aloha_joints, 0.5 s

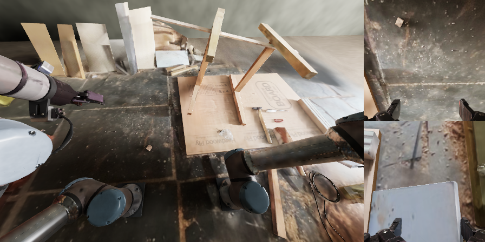R joints 2 -57 81 -127 -94 -181, 143 -1046 144, -6 -21 -98, -100 -5 7, 88. L joints 72 -126 112 -102 -82 -16, 372 365 435, 46 -1 -89, -1 100 -1, 88. Camera 71 16 771, 51 -5 -86, -5 -100 3
[1.264, -2.204, 1.959, -1.779, -1.432, -0.276, 1.00, 0.036, -0.987, 1.416, -2.225, -1.638, -3.161, 1.00]

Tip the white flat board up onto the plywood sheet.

[1.264, -2.204, 1.959, -1.779, -1.432, -0.276, 1.00, 0.112, -0.999, 1.375, -2.189, -1.727, -3.111, 1.00]
